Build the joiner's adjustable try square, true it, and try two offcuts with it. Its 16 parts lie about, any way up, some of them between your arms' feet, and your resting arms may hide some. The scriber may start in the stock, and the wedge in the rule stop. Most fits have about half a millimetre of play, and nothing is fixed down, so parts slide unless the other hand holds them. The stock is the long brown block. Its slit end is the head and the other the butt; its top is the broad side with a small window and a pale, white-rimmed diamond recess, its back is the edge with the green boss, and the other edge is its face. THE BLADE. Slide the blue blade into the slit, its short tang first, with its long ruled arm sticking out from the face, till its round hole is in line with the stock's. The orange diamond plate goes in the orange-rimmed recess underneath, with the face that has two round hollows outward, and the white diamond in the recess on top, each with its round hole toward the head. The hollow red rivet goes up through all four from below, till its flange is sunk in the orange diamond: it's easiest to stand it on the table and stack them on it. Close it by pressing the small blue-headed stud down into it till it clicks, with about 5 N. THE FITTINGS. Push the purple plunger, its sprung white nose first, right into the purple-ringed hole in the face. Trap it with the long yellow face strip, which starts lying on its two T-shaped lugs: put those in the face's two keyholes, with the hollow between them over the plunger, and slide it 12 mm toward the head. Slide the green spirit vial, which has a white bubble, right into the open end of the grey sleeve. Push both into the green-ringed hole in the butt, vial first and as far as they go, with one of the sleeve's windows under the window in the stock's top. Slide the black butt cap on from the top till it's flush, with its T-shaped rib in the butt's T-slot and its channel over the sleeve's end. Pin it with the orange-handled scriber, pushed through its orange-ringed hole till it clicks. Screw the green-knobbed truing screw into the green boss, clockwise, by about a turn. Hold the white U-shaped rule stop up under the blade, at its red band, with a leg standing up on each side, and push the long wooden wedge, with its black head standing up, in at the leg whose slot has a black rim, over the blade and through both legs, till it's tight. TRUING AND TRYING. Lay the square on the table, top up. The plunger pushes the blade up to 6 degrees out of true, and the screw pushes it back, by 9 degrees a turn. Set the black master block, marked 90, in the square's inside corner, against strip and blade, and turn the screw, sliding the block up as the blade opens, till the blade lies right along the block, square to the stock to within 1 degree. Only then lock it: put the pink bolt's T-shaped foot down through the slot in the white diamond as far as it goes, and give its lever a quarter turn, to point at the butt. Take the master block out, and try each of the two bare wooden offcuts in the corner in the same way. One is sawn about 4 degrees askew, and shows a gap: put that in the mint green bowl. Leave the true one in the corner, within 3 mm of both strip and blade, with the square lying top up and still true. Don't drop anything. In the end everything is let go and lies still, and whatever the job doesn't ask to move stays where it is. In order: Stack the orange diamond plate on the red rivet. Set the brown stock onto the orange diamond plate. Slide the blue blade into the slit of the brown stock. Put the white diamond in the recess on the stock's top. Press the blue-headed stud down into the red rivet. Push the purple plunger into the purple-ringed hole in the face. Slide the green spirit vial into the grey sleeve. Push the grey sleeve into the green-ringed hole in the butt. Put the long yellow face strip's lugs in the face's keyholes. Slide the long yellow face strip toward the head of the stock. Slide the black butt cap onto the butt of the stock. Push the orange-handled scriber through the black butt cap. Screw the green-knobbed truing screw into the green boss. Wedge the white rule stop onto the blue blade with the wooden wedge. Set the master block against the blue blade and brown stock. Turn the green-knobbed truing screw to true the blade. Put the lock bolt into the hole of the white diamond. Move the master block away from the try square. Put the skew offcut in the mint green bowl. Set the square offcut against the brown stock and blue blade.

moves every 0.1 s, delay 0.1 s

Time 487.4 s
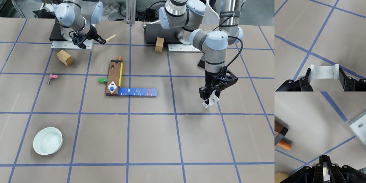C560 R457682439537585538428501569012 L597681344523590463410505457061

L463507506512539501490
L460507508512542501490
L457506509511545502490
L455504511511547503490
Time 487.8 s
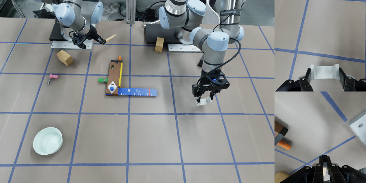C560 R457682439537585538428501569012 L588684345512594468401508487061

L453503512509548504490
L453501514508549504490
L452499515506549505490
L452497516505549506490
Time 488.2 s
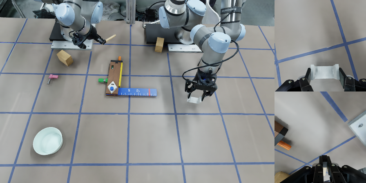C560 R457682439537585538428501569012 L577685348497597474404505528061

L453495516503548507490
L454493516502546508490
L456492516500544509490
L458490516499541509490
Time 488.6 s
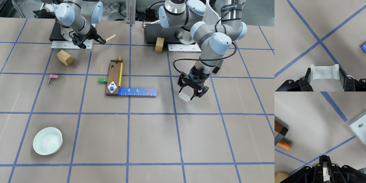C560 R457682439537585538428501569012 L564684353481597483426497567061

L461489516498538510490
L464489515497535509490
L468489513496531509490
L472489512496527508490
